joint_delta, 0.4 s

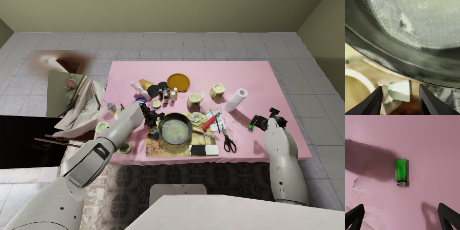R joints 7 -16 -13 91 -51 -54 -38, 498 -488 144, 38 -25 -89, -55 -83 0, 89. L joints 29 25 -50 -51 -22 1 59, 572 175 16, -3 -34 -94, -100 9 0, 44. Torso joints -130. Base. Head 0 62. Camera 157 62 929, 46 -1 -89, -1 -100 1

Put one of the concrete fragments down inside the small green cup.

L500500499499500502500495 B500500500
